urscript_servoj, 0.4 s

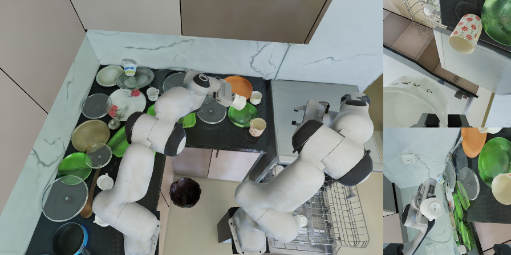R joints -47 18 -4 -117 58 79 5, 433 -500 290, 33 91 -25, -29 -15 -95, 78. L joints -29 41 1 -85 -82 107 -38, 565 -234 267, -30 -90 -30, 89 -15 -42, 7. Camera -132 10 1250, 48 -1 -88, -3 -100 -1
servoj([-0.8252, 0.3158, -0.0774, -2.0347, 1.0189, 1.3741, 0.0935]) # right
rq_move(1) # right
servoj([-0.5081, 0.7122, 0.0239, -1.4838, -1.4252, 1.8742, -0.6686]) # left
rq_move(233) # left

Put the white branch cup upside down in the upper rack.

servoj([-0.7584, 0.4014, 0.0707, -1.9865, 1.1583, 1.2427, -0.1072]) # right
rq_move(0) # right
servoj([-0.4192, 0.6283, -0.1033, -1.7019, -1.7916, 1.8609, -0.6626]) # left
rq_move(255) # left
